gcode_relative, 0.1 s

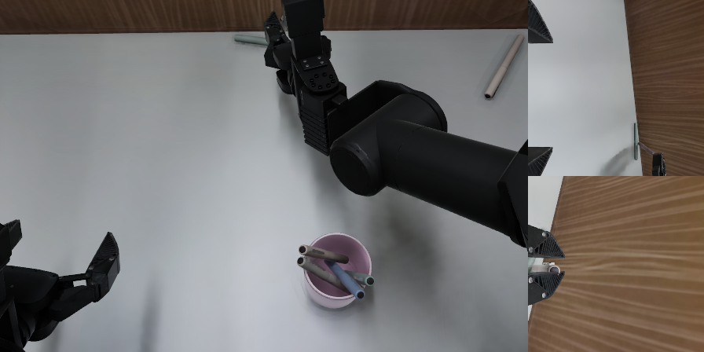R 723 -24 130, 87 23 -43, 25 -97 0, 17. L 373 235 204, 80 -9 -60, -13 -99 -2, 108. Camera 167 -25 872, 37 4 -93, 1 -100 -4

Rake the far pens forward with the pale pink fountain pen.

T1 G91 G1 X-12.7 Y2.1 Z0.1 A0.0 B0.0 C0.0 S0.0
